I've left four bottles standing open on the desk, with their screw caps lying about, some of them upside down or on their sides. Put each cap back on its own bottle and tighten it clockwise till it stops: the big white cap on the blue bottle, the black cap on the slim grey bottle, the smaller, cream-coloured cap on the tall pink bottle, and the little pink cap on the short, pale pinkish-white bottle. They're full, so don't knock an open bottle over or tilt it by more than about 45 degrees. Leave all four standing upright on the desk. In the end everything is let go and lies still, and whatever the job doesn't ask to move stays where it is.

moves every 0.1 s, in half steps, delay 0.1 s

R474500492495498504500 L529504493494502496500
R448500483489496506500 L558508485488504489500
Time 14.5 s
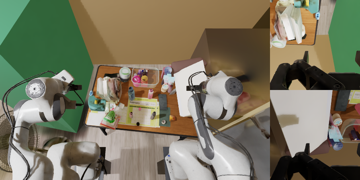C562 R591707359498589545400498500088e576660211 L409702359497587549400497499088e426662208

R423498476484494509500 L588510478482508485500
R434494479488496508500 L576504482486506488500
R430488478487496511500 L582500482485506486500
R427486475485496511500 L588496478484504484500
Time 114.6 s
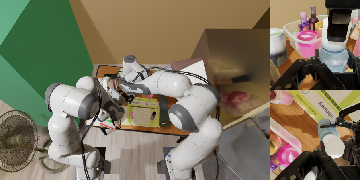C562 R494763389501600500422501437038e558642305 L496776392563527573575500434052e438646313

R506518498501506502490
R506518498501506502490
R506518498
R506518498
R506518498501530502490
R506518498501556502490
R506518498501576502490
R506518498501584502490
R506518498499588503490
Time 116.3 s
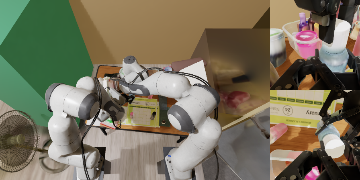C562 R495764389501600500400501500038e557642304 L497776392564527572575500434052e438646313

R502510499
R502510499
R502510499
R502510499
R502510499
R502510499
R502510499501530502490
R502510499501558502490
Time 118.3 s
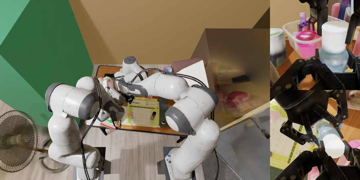C562 R494765389500600501484499599038e555642303 L497776392564527572575500434052e438646313

R506506498498568501490
R504506499498542501490
R504506499498524501490
R504506499496516501490
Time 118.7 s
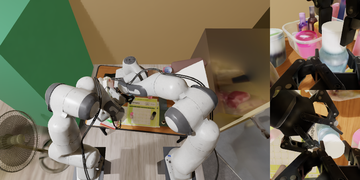C562 R495765389501600501508499600038e555642302 L497776392564527572575500434052e438646313

R504506499497512503490
R504506499497512503490
R504506499498508501490
R504506499
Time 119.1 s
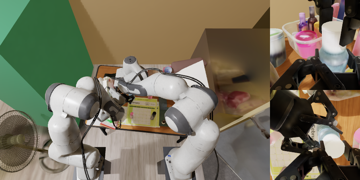C562 R495765389500600500512500599038e555642302 L497776392564527572575500434052e438646313

R504506499
R504506499
R504506499
R504506499
R504506499
R504506499500504500524
R504506499500504500524
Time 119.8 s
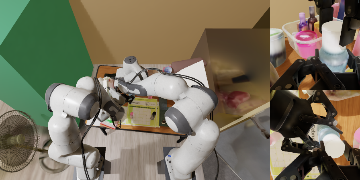C562 R495765389500600500512500599038e555642303 L497776392564527572575500434052e438646313

R504506499498502501524
R497502499500498500517
R489492497501496502508
R484486497501494504500 L505500503
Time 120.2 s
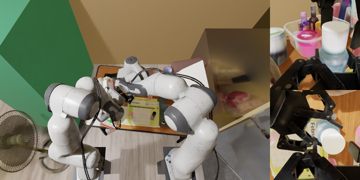C562 R497767389501600499516501599062e554643303 L496776392563527573576500434052e438646312

R485486499 L505500503
R489486497 L505500503
R493488498 L505500503
R499490498 L505500503
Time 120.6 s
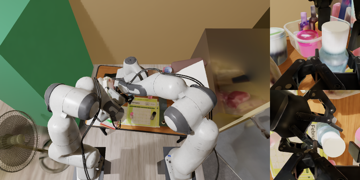C562 R495766389500600500514500599062e554643303 L496776392563527573576500434052e438646312

R501494497 L505500503
R504498499 L505500503
R505470496 L505500503500500500529
R505442496 L505500503500500500529
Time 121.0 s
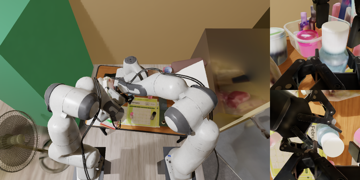C562 R494765389499600500513500599062e555642302 L496776392563527573576500434052e438646312

R507434496 L505500503500500500529
R531434486499502498482 L505502503500500500521
R557446473499502496482 L504502501500500500512
R571462467497500497485 L504504499
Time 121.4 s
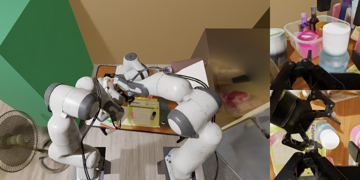C562 R495756389498600501513499599049e558640298 L496776392563527573576500435080e438645312

R583486458497486497495 L491486478
R588504455496472499500 L478468459
R577514458496472499500 L474462452
R573522460496468501500 L465444436501500502465
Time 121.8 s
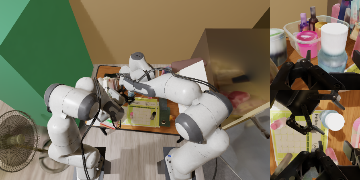C562 R506754384499600498503502600044e564637293 L495775390563527573576500434080e437644309

R570526463497464503500 L458432427501502502465
R561526468499466504500 L458434427501502502468
R568530463499462504500 L459428425509510510478
R575534459500460506500 L462426422518520517487
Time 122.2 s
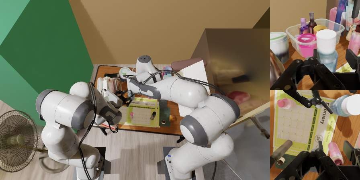C562 R515758379498600496485504599044e567635289 L491767383563526573575502434048e435639298

R564528465500466506500 L470438432516520518500
R567530461500464506500 L471444444522524522500
R569532459500462506500 L476448453527526525500
R560528464502466506500 L480458462526522523500
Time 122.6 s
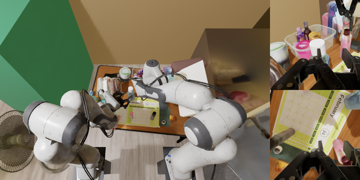C562 R524762374497600493466505594044e571634286 L490758376569524568567514427044e431635286

R565532460502464508500 L486464471529524524500
R568534457501460508500 L496466474531526526500
R557528463501468508500 L498474480526522523500
R561530460501464508500 L502472487530522522500
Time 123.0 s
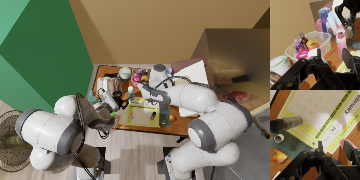C562 R532767369495600492450505586044e573634284 L491753373573522565559528424044e430633279

R561534455499460511500 L510472491535526524500
R549526463501468508500 L506478492530522520500
R552530460499464511500 L513472500533522519500
R553530456498460513500 L519468507538524519500
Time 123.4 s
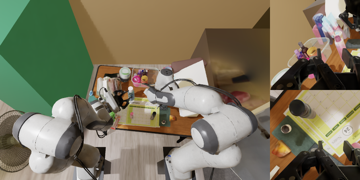C562 R541772363492599488433504574044e576634282 L493749373578520560547546424044e429633277

R558536446499468511500 L521466508540526519500
R565542439501480508500 L520468508537524517500
R563544434503490503500 L517470507537522516500
R546532447503496503500 L512480505527516512500
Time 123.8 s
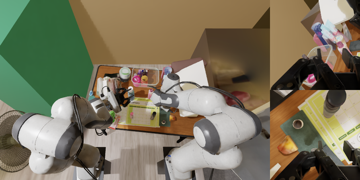C562 R548778356490598485424502565044e578633281 L497744374582516556536560429044e429633276

R540530443 L511480503526516510500
R537532440 L511480501527516512500
R541538430 L513476500531518511500
R533530441 L508480499526516510500
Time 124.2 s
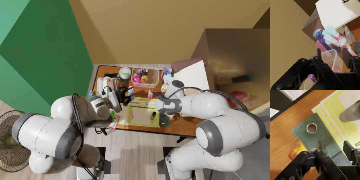C562 R555784346489598485423502564044e580633279 L500740375585512552528572437044e429633276

R525544446 L508474499531516511500
R515552455 L508470498533518512500
R511558461 L505468496533518510500
R508546472 L504460494539518511500
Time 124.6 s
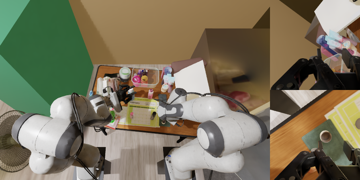C562 R557791338488598486423499564044e580633279 L502736375587508548522581446044e429633276

R506532487 L504458492544518511500
R506518500 L501466491537516509500
R504510505 L499470492537514509500
R504508507 L497472490535514510500
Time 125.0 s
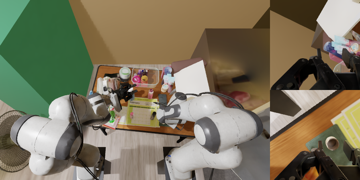C562 R557794335488598486423500564044e579633282 L504731375590504544516590459044e429633275

R502506506 L495474491534512508500
R504506505 L493480492527510506500
R501506504 L491484492527510506500
R501504504 L493484492532510507500
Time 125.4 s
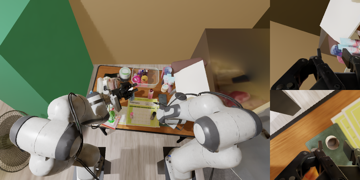C562 R558794336489598487423500564044e578634283 L505726374592499540512596474044e428633275

L492482494533512506500
L492488494527510506500
L492492496535510505500
L492496496544512505500
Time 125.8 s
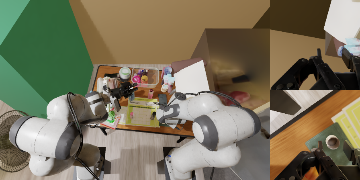C562 R558795336489599487423500564044e578634284 L505723373593495537510599488044e428633275

L492502496535510504500
L492510501520508502500
L492512502509506501500
L494510502505506503500
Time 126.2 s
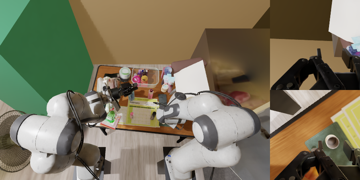C562 R558795336489599487423500564044e578634284 L505722373594491534509600501044e428633278

L494508500503506503500
L493508498503504503500
L492508501
L494506500
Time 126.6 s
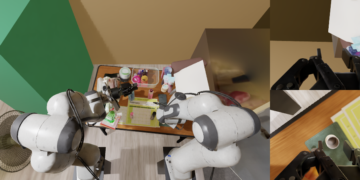C562 R558795336489599487423500564044e578634284 L504723373594492532508600502044e428633279

L498504501
hold
hold
hold
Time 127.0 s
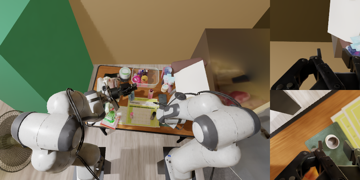C562 R558795336489599487423500564044e578634284 L504723373594492532508600503044e428633280

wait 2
R499506498
R497510497
R497514497
R499514498
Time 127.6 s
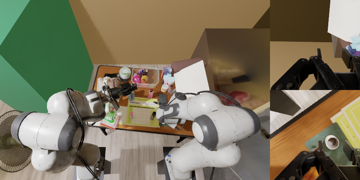C562 R557795336488598486423500564044e577634284 L504723373594492532508600503044e428633280

R503510501
R504512505
R502514508
R502516508
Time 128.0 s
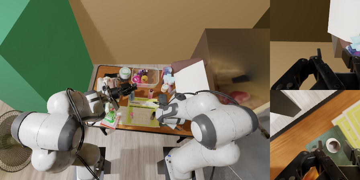C562 R557796335488598485423500564044e576634286 L504723373594492532508600503044e428633280

R502516508
R505514509
R505510509
R505508509
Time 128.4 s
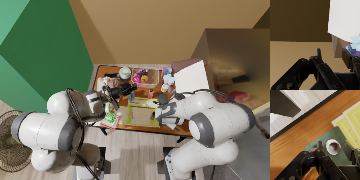C562 R557797335488598485423500564044e575634287 L504723373594492532508600503044e428633280

R505506509
R505506509
R504504507
R504504505501500497460
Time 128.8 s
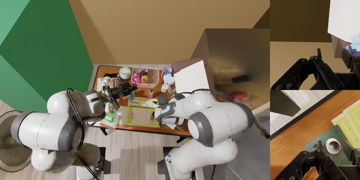C562 R557798336489598486423500564044e574635288 L504723373594492532508600503044e428633280

R501502502501500497460
R501500502500500500460
R500500500500500500469
R499500498500500500475
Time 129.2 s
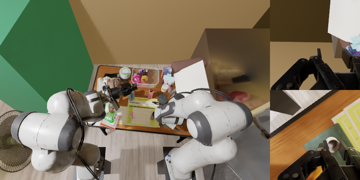C562 R557798336489599487423500564025e574635289 L504723373594492532508600503044e428633280

R499500498500500500475
R499500498500500500475
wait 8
R502464508
R505430515
R496414533495510516490
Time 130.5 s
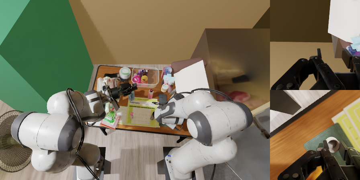C562 R558797337491599486422502562025e576634287 L504723373594492532508600503045e428633280

R488406548490518535490
R480404567486522547490
R471404581481520552490
R458398598479518553490
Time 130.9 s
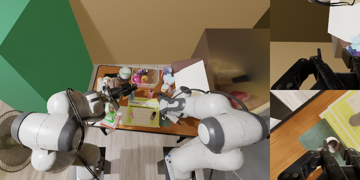C562 R556787343476596483429494570025e582633281 L504723373594492532508600503045e428633280

R451394608479516551490
R446390614475516548490
R447394616473514547490
R444396613472512545490
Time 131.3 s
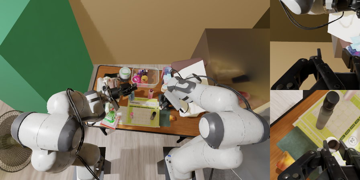C562 R548768360446582479442482579025e582634285 L504723373594492532507600503045e428633280

R443398611470512545490
R441400599470510543490
R442402588468510544490
R445404570468510544490
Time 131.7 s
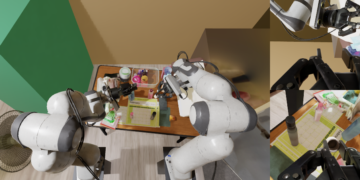C562 R538754372429566474451480585025e577636294 L504723373594492532507600503045e428633280

R444406556466510545490
R445412537464510543490
R442414523462508544490
R442420508462506544490
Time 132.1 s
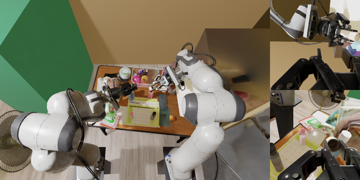C562 R527739380413540470461483591025e572640304 L504723373594492532507600503045e428633280

R442426498462506544490
R448434489460504544490
R455438485460504544490
R460444481460502544490
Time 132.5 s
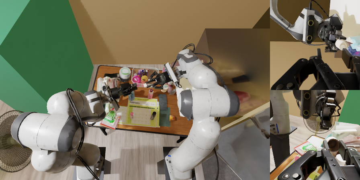C562 R518729378406514468467490594025e570643310 L504723373594492532507600503045e428633280

R464446478461502542490
R478460484470500531490
R493472490481500519490
R503478497488500508490
